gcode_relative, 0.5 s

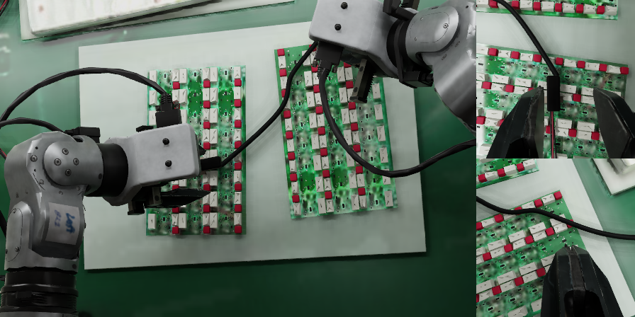R 353 17 37, 25 61 -75, 91 -41 -4, 0. L 257 178 46, -3 -56 -83, -100 0 3, 37. Camera 139 -28 873, 15 19 -97, -14 -97 -21

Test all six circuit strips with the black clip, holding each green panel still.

T1 G91 G1 X-0.4 Y0.1 Z0.1 A-0.4 B-0.2 C-0.2 S0.0
T2 G91 G1 X0.0 Y0.0 Z0.1 A0.2 B0.2 C0.0 S35.4
